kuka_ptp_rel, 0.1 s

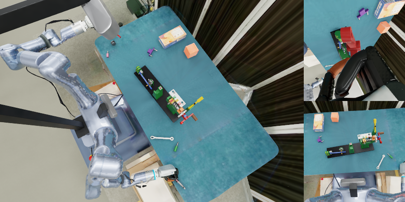R joints -45 -129 78 -63 177 47 -52, 199 -516 9, 12 -58 -80, 98 20 1, 17, tips -35 96 111, -58 111 138, -43 77 79, -57 76 66, -73 78 56. L joints 43 -78 -80 -103 151 36 -49, 294 435 276, 46 -62 -63, 87 15 47, 14, tips 12 97 114, 35 117 140, 30 83 80, 44 81 69, 59 84 56. Camera 197 -224 1051, 12 20 -97, 87 -50 0

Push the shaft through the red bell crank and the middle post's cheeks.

R: PTP_REL {A1 -0.02, A2 0.04, A3 0.02, A4 -0.06, A5 -0.02, A6 0.00, A7 0.05}
R: GRIP(0.0)
L: GRIP(0.0)
